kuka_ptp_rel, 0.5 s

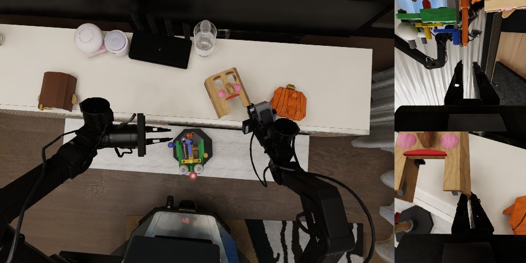R joints 13 110 -59 -43 10 -9, 512 -187 99, 76 42 -50, 44 -89 -7, 4. L joints -24 99 -75 -8 -52 -137, 401 42 242, 11 -96 -25, 99 11 2, 17. Camera 384 -34 870, 5 1 -100, 8 -100 -1

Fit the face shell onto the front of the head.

R: PTP_REL {A1 1.53, A2 -8.01, A3 0.11, A4 6.33, A5 4.90, A6 4.08}
R: GRIP(0.0)
L: GRIP(16.1)
